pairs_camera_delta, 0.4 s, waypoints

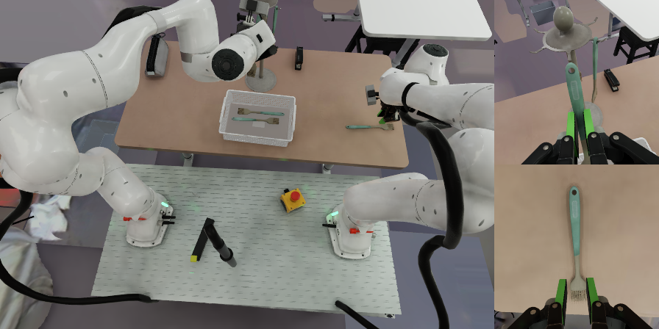R 547 -190 1074, 0 41 91, 0 -91 41, 28. L 28 -410 858, 21 -56 80, 97 23 -10, 12. Camera 980, 0 -40 -91

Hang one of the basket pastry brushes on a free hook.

R: position x=-1 y=+0 z=+1 rotation rx=+0.0 ry=-0.2 rz=+0.3 grip=-1 | L: position x=+6 y=-20 z=+11 rotation rx=+0.4 ry=+0.2 rz=-0.3 grip=-12
